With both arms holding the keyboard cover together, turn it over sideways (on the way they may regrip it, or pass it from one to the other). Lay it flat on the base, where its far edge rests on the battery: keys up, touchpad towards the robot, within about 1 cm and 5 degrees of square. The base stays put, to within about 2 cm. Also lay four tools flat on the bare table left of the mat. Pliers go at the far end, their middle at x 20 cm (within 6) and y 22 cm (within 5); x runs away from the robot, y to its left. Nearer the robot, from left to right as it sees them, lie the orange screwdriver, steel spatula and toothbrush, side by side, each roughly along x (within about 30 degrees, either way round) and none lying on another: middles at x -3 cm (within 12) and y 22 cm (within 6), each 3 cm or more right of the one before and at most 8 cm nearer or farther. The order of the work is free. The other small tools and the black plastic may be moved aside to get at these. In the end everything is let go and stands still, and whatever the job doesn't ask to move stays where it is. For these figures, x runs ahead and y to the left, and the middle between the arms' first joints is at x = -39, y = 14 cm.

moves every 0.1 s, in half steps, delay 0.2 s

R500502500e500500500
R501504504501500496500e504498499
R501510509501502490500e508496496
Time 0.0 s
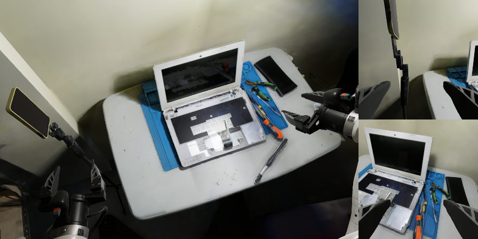C565 R579667338448559562577501564083e588654229 L434667295484528595599498517083e462640157

R499514510501500485500e513492494
R496516511502500482500e517490493
R497520514503500478500e520488490
R495522515504500476500e523486489
R492524516507498473500e525484489
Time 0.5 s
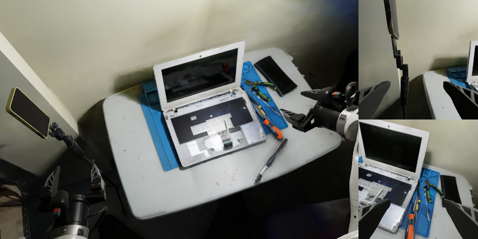C565 R580670341457564564578491562083e590653228 L434667295484528595599498517083e462640157

R487524513508498471500e527482488
R483524511508496471500e530480487
R478524509510494472500e532478488
R473524506512494470500e532476488
R465522499514492471500e532472486
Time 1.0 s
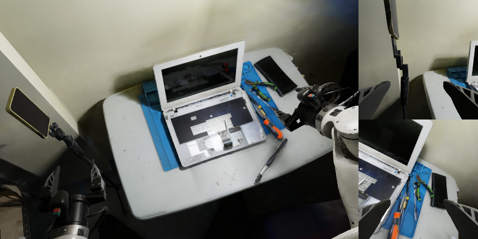C565 R578675346474567569573466560083e597648225 L434667295484528595599498517083e462640157

R458520492515490474500e532472488
R454518486515490474500e533470490
R446518478516488478500e532468492
R441514469517486480500e532466492
R440514460517486482500e530466493
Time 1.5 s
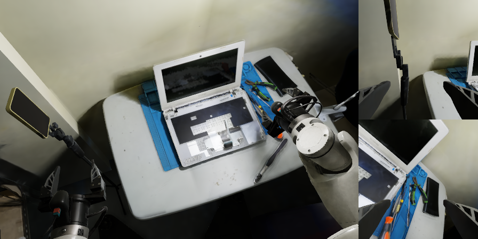C565 R570679346487560579557440556083e605641223 L434667295484528595599498517083e462640157

R438510453517486487500e529466495
R438506445516486491500e528466497
R438504439515486493500e526466498
R440500433515488494500e525466500
R446498429513488498500e523466500
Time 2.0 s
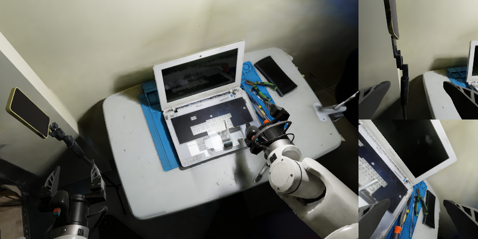C565 R556680337485547587543424548083e613633221 L434667295484528595599498517083e462640157

R451494426510488501500e522466499
R459492427510490501500e520468503
R465488429509492503500e518470504
R471488431507494504500e516472503
R476484435505496504500e515474505
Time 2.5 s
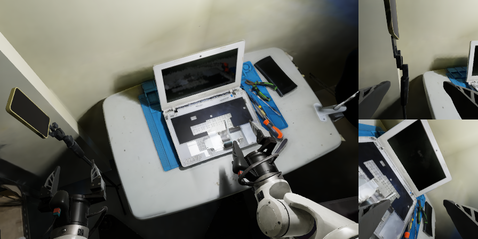C565 R544676320478534591539417540083e618625221 L434667295484528595599498517083e462640157

R482484441505496504500e513476506
R486484449504496506500e511480504
R489488458e509482503
R493490466501498503500e507488504
R496492475e505490504
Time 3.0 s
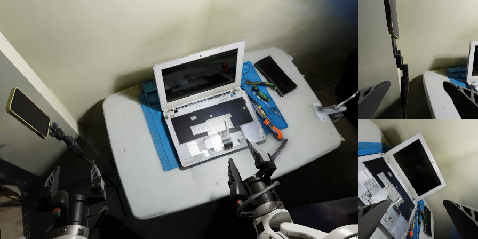C565 R540672306475528593541416536083e621619222 L434667295484528595599498517083e462640157

R497498484e504494501
R498498493e502498501
hold
hold
hold
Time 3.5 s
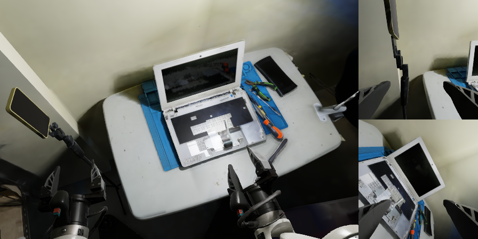C565 R539670302474527593541416536083e622617223 L434667295484528595599498517083e462641157

hold
L505500504e499502502
L518496515502506501500e493508508
L538492532506512502500e485518518
L559488545507516504500e480526527
L580484557509520505500e473530537
L595478562510526508500e466534545
L612474563511530512500e462536555
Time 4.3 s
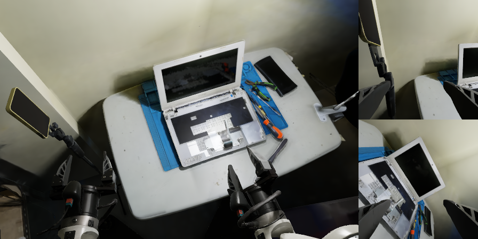C565 R539670302474527593541416536083e622617223 L444664302492523597600500508083e459644162

L627472560512534515500e458536562
L638472553513536519500e453532571
L644474543515538524500e446528577
L648480529518540529500e445522581
L645490515517542536500e444514584
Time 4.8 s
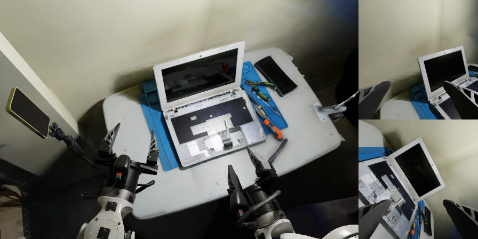C565 R539670302474527593541416536083e622617223 L476657317519514597597515479083e448653177

L637504500516540541500e441506588
L625520487516540546500e441496588
L609536478519538549500e441488586
L586554472521536551500e441478581
L562570468518534553500e443470576
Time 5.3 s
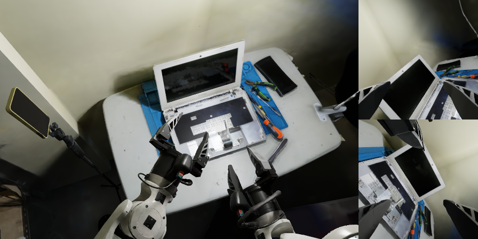C565 R539670302474527593541416536083e622617223 L511657318549511586571552453083e433655199

L534578467518530553500e445464570
L510586470520528553500e448458565
L488590475518524553500e453456556
L469588479517522550500e456454548
L455582485516520546500e461454540
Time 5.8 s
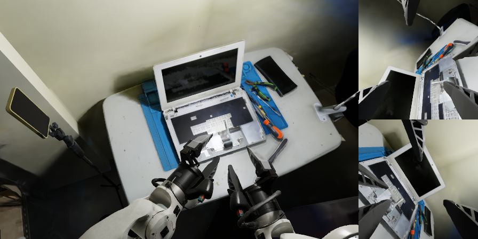C565 R539670301474527593541416536083e622617223 L523676309564525573522584451083e418646217

L444574490516516541500e466456533
L442564491511514537500e472460526
L442554495508510532500e476466519
L450542498508508526500e482472515
L463530498507506517500e488480511
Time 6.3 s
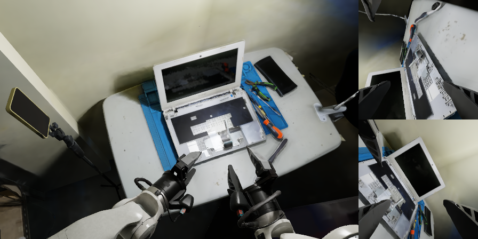C565 R539670301474527593541416536083e622617223 L510696306562541567481591462083e409635227

L475516500503502510500e492488506
L489508501e497494501
hold
hold
hold
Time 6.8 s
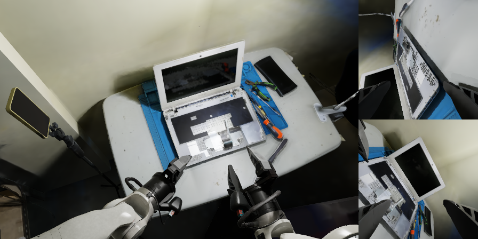C565 R539670301474527593541416536083e622617223 L504701305560545566470589466083e407632229

hold
L501504503
L502508507
L502510507
L502510507
L502510505
L501510503
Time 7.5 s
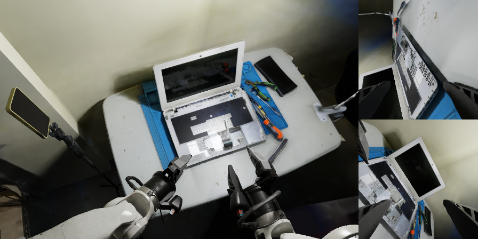C565 R539670301474527593541416536083e622617223 L504703306559546566469589466083e408632229

L500508500
L500508500
L503508499
L503508499
L501508498
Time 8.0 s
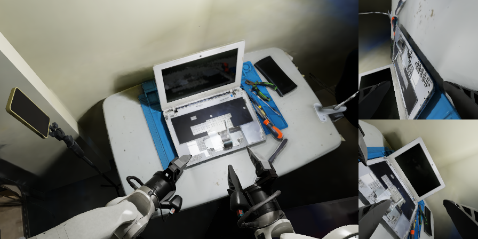C565 R539670301474527593541416536083e622617223 L504705307559546566469589466083e409633230

L499512497
L500500500
L500500500500500500500
hold
hold
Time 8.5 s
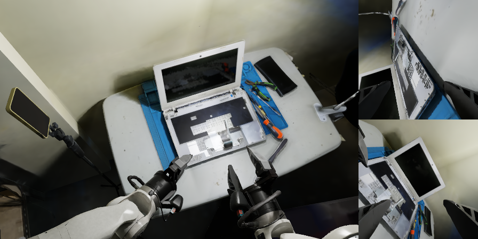C565 R539670301474527593541416536083e622617223 L505705308560545566470589467082e410634230

L511498510
L522496522
L521496526
L514496526
L505492510517500493500
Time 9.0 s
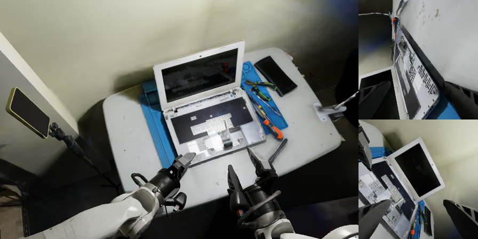C565 R539670301474527593541416536083e622617223 L508705310560545566470589467082e411635232

L498484499532500486500
L495484490531500483500
L498476493530500481500
L500470500530502481500
L498468506529502482500
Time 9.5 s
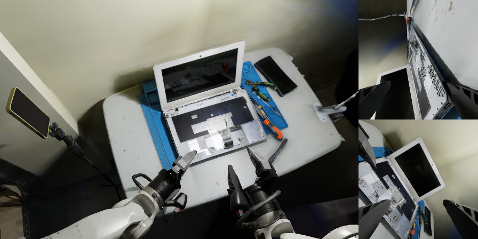C565 R539670301474527593541416536083e622617223 L509701311564523573480597487082e414639231

L498468518520502492500
L503468528509502499500
L503478528502500505460
L505496516497498508460
L503504510497498508460
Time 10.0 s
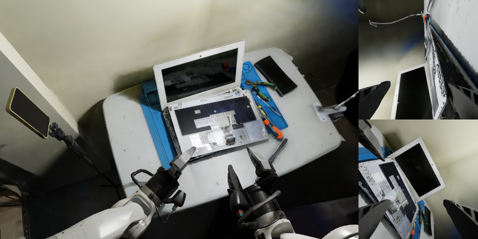C565 R539670301474527593541416536083e622617223 L509694314567506574487599503075e417641231

L504504508496500507460
L505500504494500511463
L502496501495500515479
L503492499497500509495
L502492501499500502496
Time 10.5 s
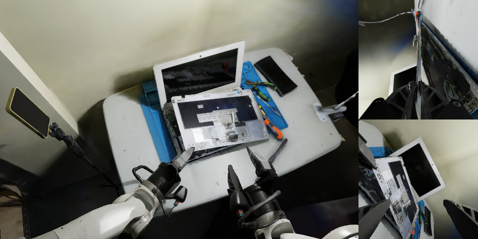C565 R539670301474527593541416536083e622617223 L509696316564517575477597498006e416639232

hold
hold
hold
L501460490492500504496
L503424480484502509496
L508402471482502509495
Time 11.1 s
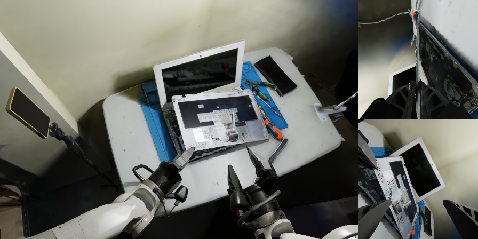C565 R539670301474527593541416536083e622617223 L509694316564521574474596495005e413637233

L512400464480504508496
L516396465478506507496
L515392474478506509496
L517392489477508511496
L516392501477508513496
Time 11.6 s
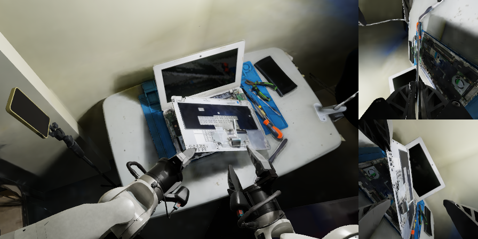C565 R539670301474527593541416536083e622617223 L509674308561544566463589475005e403623232

L510430508491504508496
L509468505
L504498499
L504496501
L504496501
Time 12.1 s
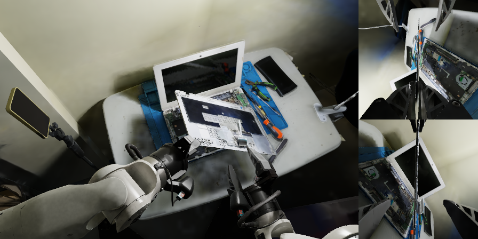C565 R539670301474527593541416536083e622617223 L511658308559556558455582465005e401614238

L502496501
L502496501
L502496501
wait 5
R494502511499502502460
R490504522499502502460
R490506528502504501462
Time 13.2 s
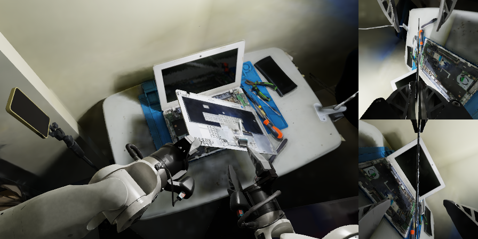C565 R539670302474527593541416536075e622617223 L511658308560556558455583466005e401614238

R492506529500504500481
R492504523499502502493
R492502523
R493506527499504502500
R492506529
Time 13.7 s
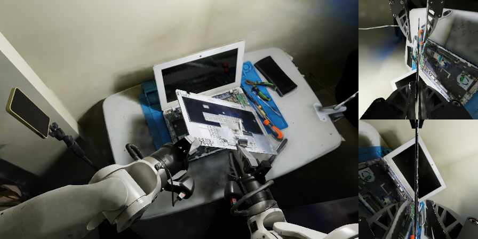C565 R537671308475527593543417535030e619623223 L511658308560556558455583466005e401614238

R490506528500504500500
R492506523
R494502511499502502470
R499502502499502502470
R500502500500500500485
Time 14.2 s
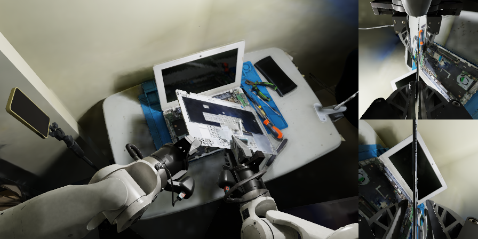C565 R535672314478527594544417534023e616629224 L511658308560556558455583466005e401614238

hold
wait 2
R499496504500502506496 L501490504498504506496
R496490505500506513496 L501480509498506512496
R497484508499508515496 L502472513502506513496
R496482507499508515496 L502472513502506513496
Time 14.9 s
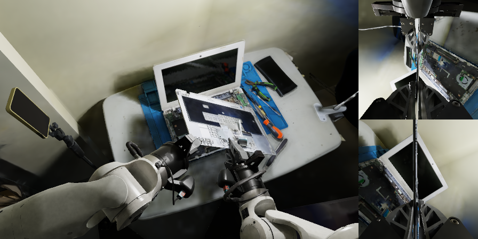C565 R534672314478527594547419534005e616630224 L512657308559558556452581466005e402613239

R495482509499506515496 L502472513499506515496
R495484509499506515496 L504472514499506515496
R497484509501508515496 L504470514501506515496
R495484509501508517496 L504472514501506515496
R497484509501506517496 L506472515501506515496
